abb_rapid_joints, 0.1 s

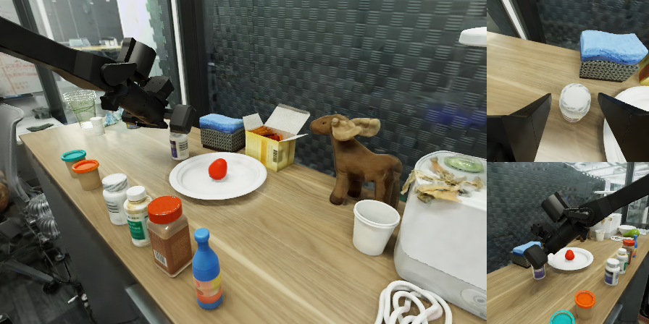R joints 19 134 106 -13 0 0, 596 204 87, 72 25 -64, 32 -95 0, 60. Camera 252 -370 308, 65 62 -45, 69 -72 -1
MoveAbsJ [18.9,133.5,105.9,-12.6,0.1,0.2], vmax, fine, tool0;
g_MoveTo 60.2;

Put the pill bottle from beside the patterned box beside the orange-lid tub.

MoveAbsJ [19.0,135.0,107.0,-12.0,0.3,0.5], vmax, fine, tool0;
g_MoveTo 50.0;
